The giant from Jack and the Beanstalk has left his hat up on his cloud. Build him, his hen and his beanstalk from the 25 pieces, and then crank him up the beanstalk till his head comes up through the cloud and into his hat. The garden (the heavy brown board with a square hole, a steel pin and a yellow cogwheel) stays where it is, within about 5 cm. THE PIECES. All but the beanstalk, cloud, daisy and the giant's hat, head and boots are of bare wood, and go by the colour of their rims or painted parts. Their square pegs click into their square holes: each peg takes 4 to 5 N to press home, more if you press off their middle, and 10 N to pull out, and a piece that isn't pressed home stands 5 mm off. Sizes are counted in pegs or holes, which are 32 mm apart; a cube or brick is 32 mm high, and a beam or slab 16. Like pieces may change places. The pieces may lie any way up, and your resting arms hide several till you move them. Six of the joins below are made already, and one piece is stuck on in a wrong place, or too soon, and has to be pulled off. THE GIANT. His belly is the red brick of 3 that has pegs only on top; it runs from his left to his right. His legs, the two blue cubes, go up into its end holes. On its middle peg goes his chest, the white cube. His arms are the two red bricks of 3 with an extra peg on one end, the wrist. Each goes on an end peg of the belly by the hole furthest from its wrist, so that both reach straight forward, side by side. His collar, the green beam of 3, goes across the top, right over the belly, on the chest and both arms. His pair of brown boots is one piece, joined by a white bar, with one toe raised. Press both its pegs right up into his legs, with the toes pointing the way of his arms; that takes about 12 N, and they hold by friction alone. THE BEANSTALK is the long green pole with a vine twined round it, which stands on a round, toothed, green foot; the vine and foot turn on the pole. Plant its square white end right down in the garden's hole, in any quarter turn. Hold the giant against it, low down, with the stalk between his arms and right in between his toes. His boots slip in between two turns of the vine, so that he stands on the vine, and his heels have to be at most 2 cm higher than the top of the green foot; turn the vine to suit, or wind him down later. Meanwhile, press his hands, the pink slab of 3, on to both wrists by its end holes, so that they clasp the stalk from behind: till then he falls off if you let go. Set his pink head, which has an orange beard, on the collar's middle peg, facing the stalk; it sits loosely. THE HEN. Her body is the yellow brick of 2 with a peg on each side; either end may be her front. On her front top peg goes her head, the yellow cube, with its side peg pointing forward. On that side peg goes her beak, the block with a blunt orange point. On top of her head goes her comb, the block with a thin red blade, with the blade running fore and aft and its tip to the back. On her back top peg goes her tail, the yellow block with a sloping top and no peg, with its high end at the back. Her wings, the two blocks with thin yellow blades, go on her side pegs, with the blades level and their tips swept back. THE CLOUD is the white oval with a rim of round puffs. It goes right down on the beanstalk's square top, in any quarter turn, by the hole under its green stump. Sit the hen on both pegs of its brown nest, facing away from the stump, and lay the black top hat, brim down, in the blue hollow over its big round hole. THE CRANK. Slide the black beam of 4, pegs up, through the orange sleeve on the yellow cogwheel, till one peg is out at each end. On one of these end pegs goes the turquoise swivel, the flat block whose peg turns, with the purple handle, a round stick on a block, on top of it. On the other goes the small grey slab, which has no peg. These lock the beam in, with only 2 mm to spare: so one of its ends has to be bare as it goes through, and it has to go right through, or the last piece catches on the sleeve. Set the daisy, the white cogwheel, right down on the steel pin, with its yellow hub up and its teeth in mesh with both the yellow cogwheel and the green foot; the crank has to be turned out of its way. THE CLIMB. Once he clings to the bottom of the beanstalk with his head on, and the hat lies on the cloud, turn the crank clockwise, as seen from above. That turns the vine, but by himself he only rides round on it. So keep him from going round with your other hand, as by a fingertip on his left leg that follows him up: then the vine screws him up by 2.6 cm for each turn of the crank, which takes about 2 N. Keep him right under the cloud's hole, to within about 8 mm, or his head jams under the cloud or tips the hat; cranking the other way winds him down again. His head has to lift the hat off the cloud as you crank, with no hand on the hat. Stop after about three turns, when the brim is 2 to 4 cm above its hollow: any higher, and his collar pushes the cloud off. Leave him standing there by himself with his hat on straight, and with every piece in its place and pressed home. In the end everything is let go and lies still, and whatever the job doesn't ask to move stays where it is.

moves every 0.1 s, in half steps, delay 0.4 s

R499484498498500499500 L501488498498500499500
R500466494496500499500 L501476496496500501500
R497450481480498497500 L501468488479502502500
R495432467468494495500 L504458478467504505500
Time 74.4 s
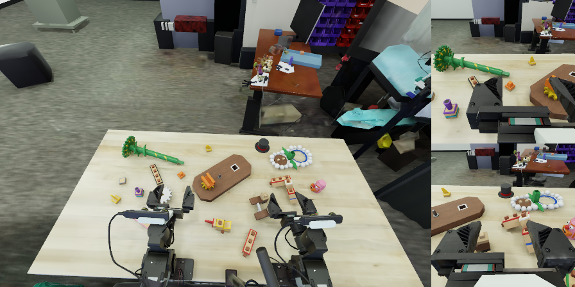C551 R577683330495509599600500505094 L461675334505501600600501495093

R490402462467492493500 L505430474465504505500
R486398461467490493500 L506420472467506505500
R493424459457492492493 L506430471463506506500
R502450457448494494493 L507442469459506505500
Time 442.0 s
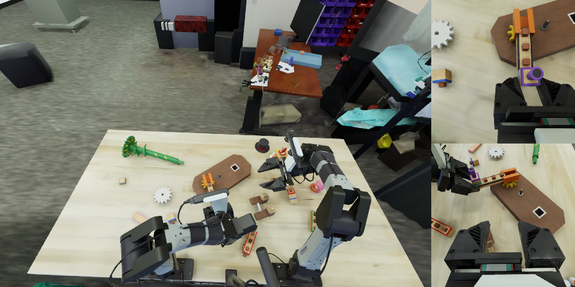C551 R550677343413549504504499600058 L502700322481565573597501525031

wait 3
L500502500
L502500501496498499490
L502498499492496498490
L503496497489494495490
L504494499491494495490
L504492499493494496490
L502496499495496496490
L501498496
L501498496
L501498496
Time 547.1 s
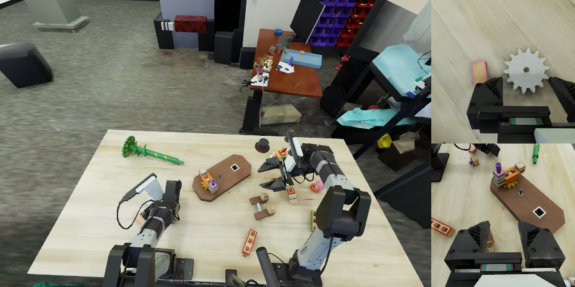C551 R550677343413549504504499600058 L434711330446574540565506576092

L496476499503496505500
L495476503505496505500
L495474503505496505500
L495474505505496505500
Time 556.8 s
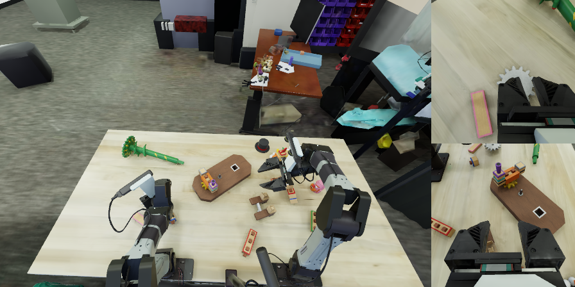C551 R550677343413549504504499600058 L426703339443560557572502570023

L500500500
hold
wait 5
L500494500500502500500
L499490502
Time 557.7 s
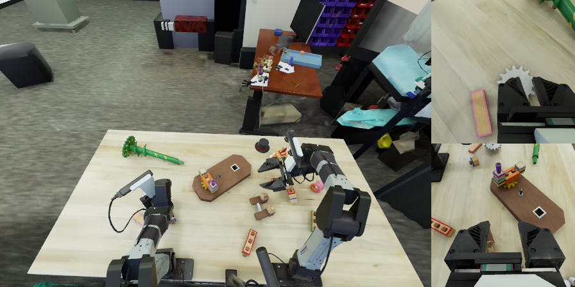C551 R550677343413549504504499600058 L426703338443560557571501570023

L519518483470514488509
L539544465443528474509
L540538470429532464524
L530528473424532460520
L527518472424530452530
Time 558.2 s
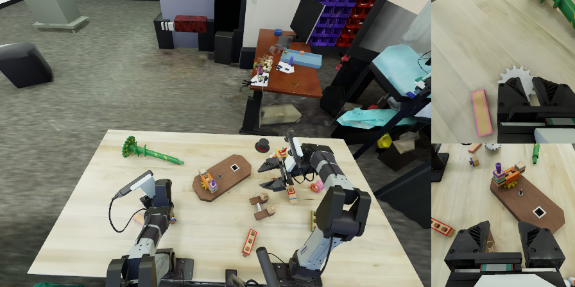C551 R550677343413549504504499600058 L426703338443561555572503570025

L531512465425530448520
L529502462433526442527
L530494461438524439517
L513486477451518445515
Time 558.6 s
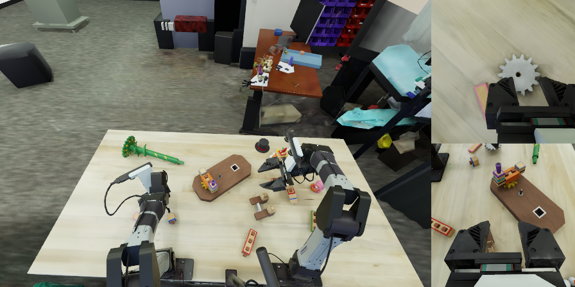C551 R550677343413549504504499600058 L428707336458582538579512560055

L500482494463512452506
L497490497475510464500
L497498495482508474500
L509504484487506480500
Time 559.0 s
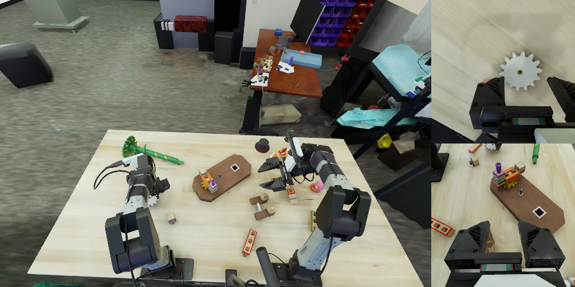C551 R550677343413549504504499600058 L427706335481597513586510550088

L516506482490504483500
L514500485494504486500
L513498491497502489500
L513498491497502489500
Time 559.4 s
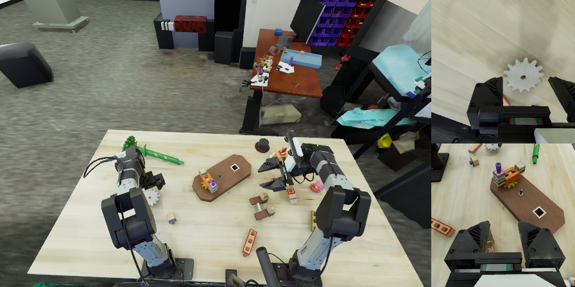C551 R550677343413549504504499600058 L423706338493600502588505547092

L510498493497500489500
L510498493497500489500
L510498493497500489500
L510498493496502491500
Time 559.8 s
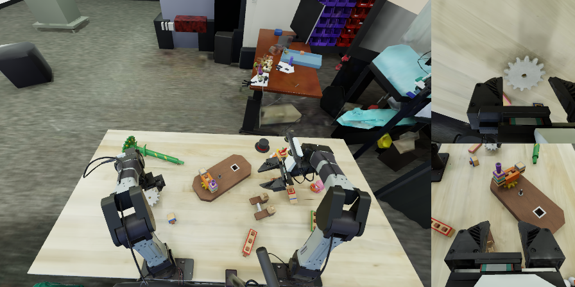C551 R550677343413549504504499600058 L424707336495600500589504546092

L510496493496502491500
L508496494498500491500
L507494498500500494500
L506494500500500494500
L506494500500500494500
L506494500500500494500
L506494500
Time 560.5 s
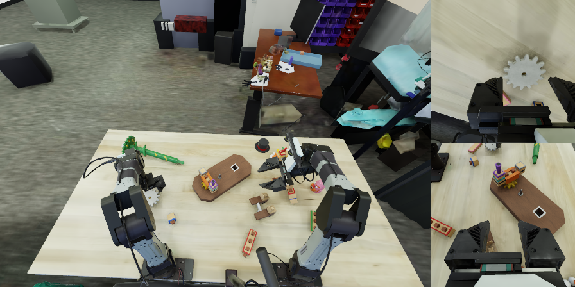C551 R550677343413549504504499600058 L424707336497600499589503546092

L504494499
L504494499
L504496499
L504496499
L504496501
L502496501
L502496501
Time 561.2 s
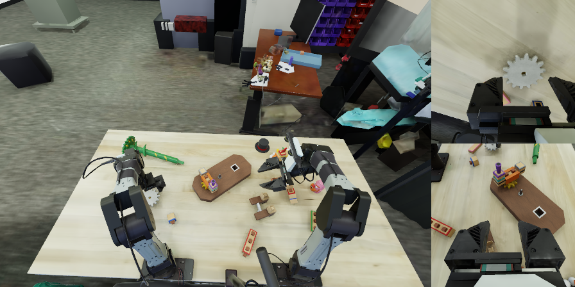C551 R550677343413549504504499600058 L425707336498600499589502546092

L502498501
L502498501
L502498499
L502496501
L502500501
L502502499
L500506500501502496500
L499512504503504497500
L498514499
L501516498
L504514495
L505510495
L505508497
L505508495
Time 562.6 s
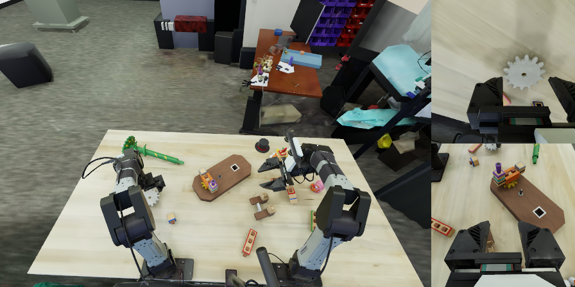C551 R550677343413549504504499600058 L424707336498600500589502546092

L505508495
L505508495
L505506495
L505506495
L503504497
L503504497
L501504496
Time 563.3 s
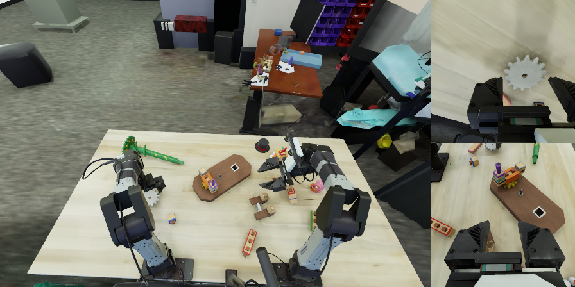C551 R550677343413549504504499600058 L424708336498600500589502545092

L503504497
L502504499
L502504499
L503502497
L503502497
L502504499
L502504499
L502502499
L503504497
L503504497
L502504499
L503502497
L502502499
L502502499
L502502499
hold
L502504499
L502506499
L500510500
L499512502
L499514502
L500516500
L500518500
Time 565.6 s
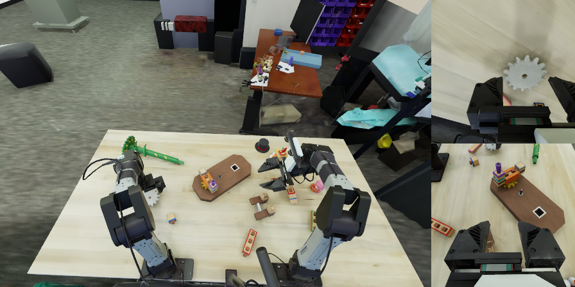C551 R550677343413549504504499600058 L424709336499600500589501545092

L500518500
L501516498
L501516496
L501514496
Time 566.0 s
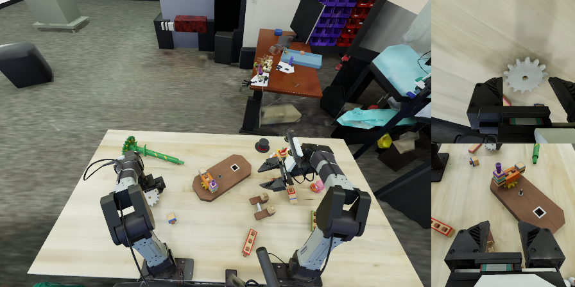C551 R550677343413549504504499600058 L424710336499600500589501545092

L501512496
L501508498
L501506498
hold
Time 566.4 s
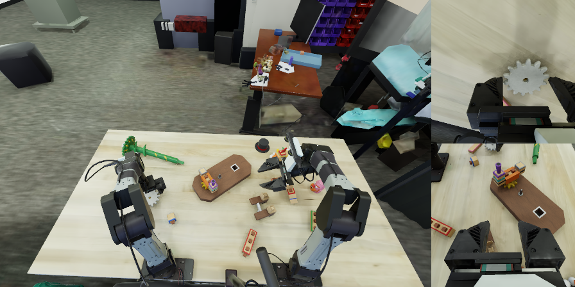C551 R550677343413549504504499600058 L424712336499600500589501545092

hold
hold
hold
hold
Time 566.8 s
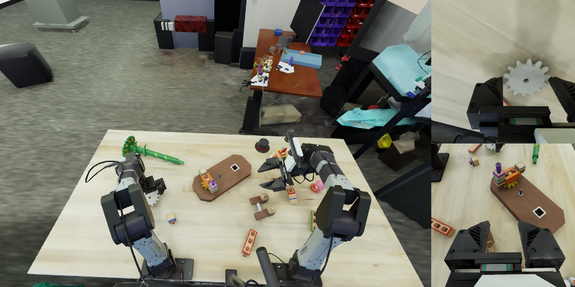C551 R550677343413549504504499600058 L424713335499600500589501545092

hold
hold
hold
hold
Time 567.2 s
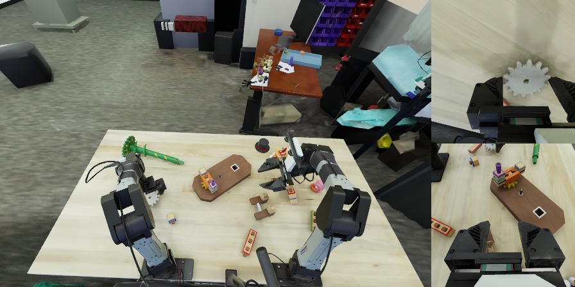C551 R550677343413549504504499600058 L424713335499600500589501545092

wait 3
L500500500498500499460
L500500500498500499460
L500500500500500500460
L500498500500500500460
L500500500498500499460
hold
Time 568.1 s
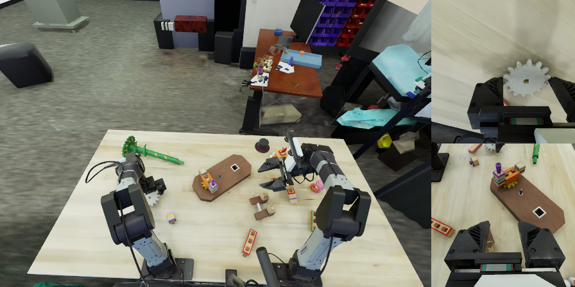C551 R550677343413549504504499600058 L424713335499600500589501545090

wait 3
R499500504496506501500 L500488500
R498502508491514502500 L500478500
R494496544487536509500 L517450513508502492490
R491486576484554514500 L533424530518506486490
R486468579480562521500 L560400558540516484490
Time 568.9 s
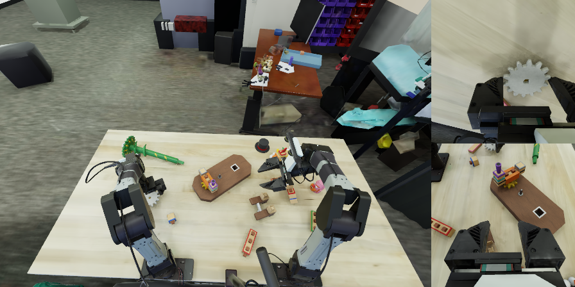C551 R550677343413549504504499600058 L424713335499600500589501545090

R481452569475562528500 L586384580558524485490
R476442549469556537500 L617374580571536485490
R474436541465552542500 L640374579578544482490
R473428530466546549500 L650382559576550480490
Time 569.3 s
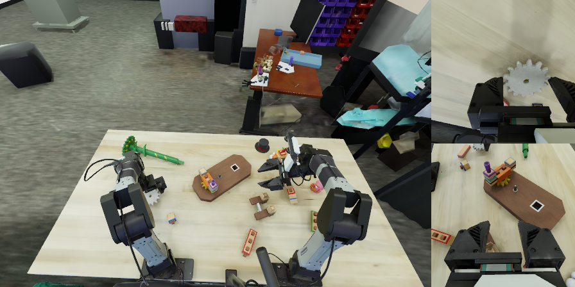C551 R549680347414549514520509598058 L426710337504600501590496544090

R471424521465540550500 L653386547575552477490
R471416508466534555500 L653382532575554475490
R470408502466528555500 L653372524577556476490
R470406488465522557500 L652366505579558477490
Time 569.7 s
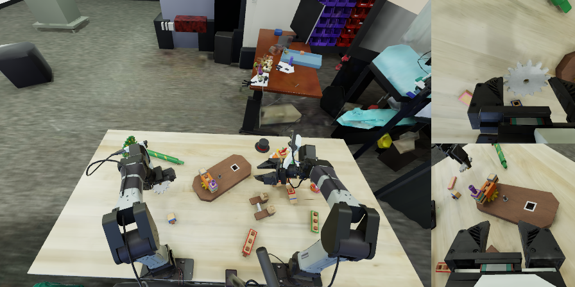C551 R547676352414541530545532584058 L442694346514595528594479525090

R470402479467516557500 L650360492580560475490
R470404465468510555495 L645360470580562475490
R471402455466506555495 L641358456580564473490
R473404442466500553500 L637352443584566474490
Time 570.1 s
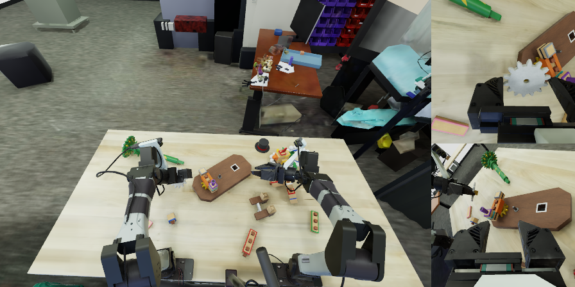C551 R543670351412528539548561563058 L465682347534581548593465493090

R474406430467496551500 L631346433588568475490
R475414420466492549500 L622350435592570474490
R477420411464490546500 L615356437594570475490
R479436411464488540500 L609386445588568475490
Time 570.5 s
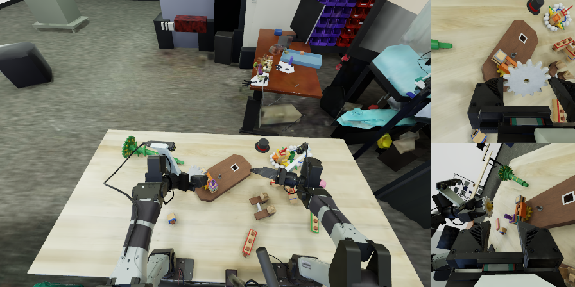C551 R539662344410514541532586541054 L485667341558559556582462456090

R483450414463488535500 L604408448584568476490
R487462434472492527500 L591438451570560478490
R491472452480496521500 L578460451559552481490
R497472474494500513500 L557468458546540486490
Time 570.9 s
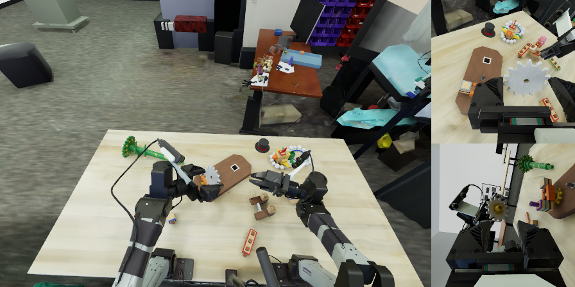C551 R535655331407502536508598517054 L503653332580533550558474423090

R499472489504502507500 L543470464537528487490
R501472498511504505500 L525462476532518490490
R500474500514506502500 L516462482527512491490
R500476500516506502500 L508462486525508492490
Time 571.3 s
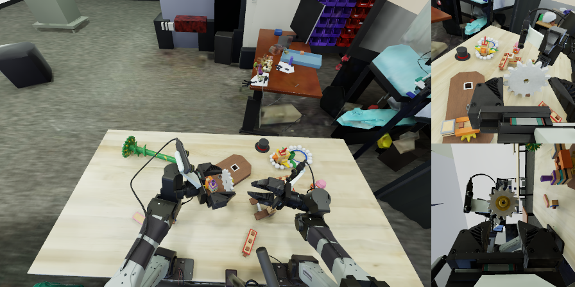C551 R533654321405497530495600495054 L516653326594518530533487406090

R502478501516506502500 L506464485522508494490
R501480502516506502500 L506466485521508493490
R501480502516506500500 L506468485519508493490
R501482502516506500500 L506468487519506493490
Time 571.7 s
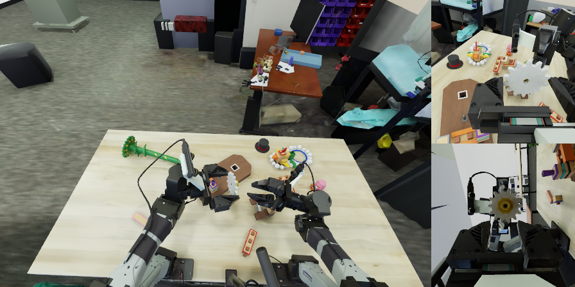C551 R533653320405496530493599491054 L520653325596514525526492404090

R501482504516506500500 L506468487519506493490
R501482502516506500500 L504470487518506495490
R501482502516506500500 L504470487516506494490
R501482502516506500500 L504470487516506494490
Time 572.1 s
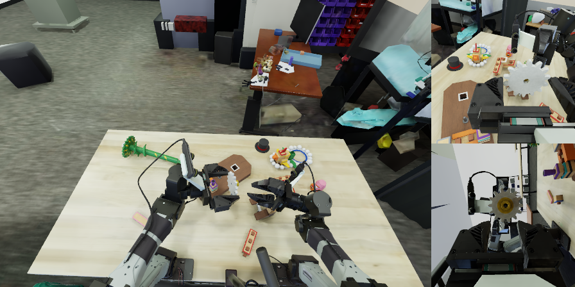C551 R532652319405496530493599491054 L520653324596514524525493403090

R501482504516506500500 L506470487516506494490
R501482504516506500500 L506470487516506494490
R501482504516506500500 L506470487516506494490
R501482504516506500500 L504470487516504494490
R501482504516506500500 L504470487516504494490
R503484505514506502500 L503472488516504494490
R503486503510506501500 L504472487514504494490
R501492502506504502500 L504474487514504496490
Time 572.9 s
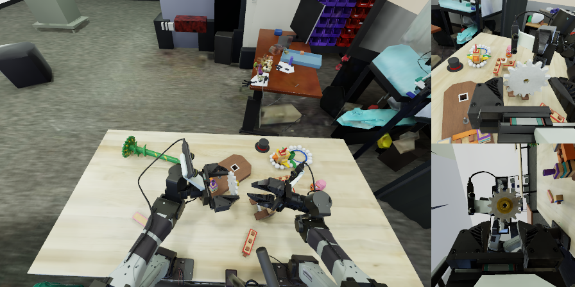C551 R532652319405496529493599491054 L520652324596513524525494403090

L504474487514504496490
L504476487514504496490
R501504502 L504476487514504496490
R501504502 L504476487514504496490
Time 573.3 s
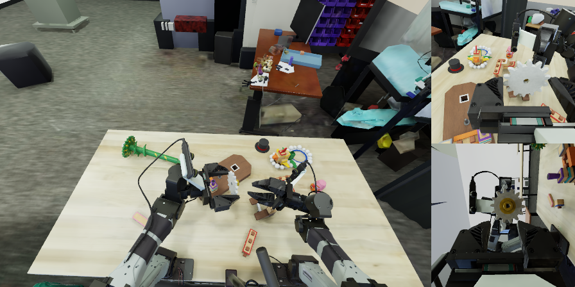C551 R533650320405493531493600498054 L520652324596513524525495403090

R501504502 L504474487514504496490
R501504502 L504476487514504496490
R501504504 L503478488512504495490
R501504504 L501480490511504497490
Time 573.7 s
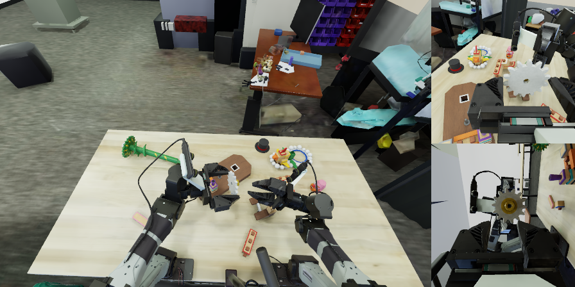C551 R533650319405493531492600500054 L520652324596513524525495403090

R501504504 L501482490509504496490
R501504502 L500482492509502496490
R501504502 L500482492509502496490
R496508507494500500500 L502482492509502496490
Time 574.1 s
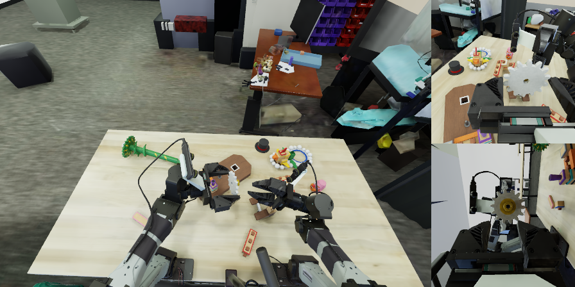C551 R533650319405493531492600500054 L520651324597512523524497403090

R491510510493498502500 L500482494509502496490
R490512514491498502500 L500484492509502496490
R489514518491500502500 L500484492509502496490
R491510518493500502500 L500484492507502498490
R489508518493500502500 L500484494507502496490
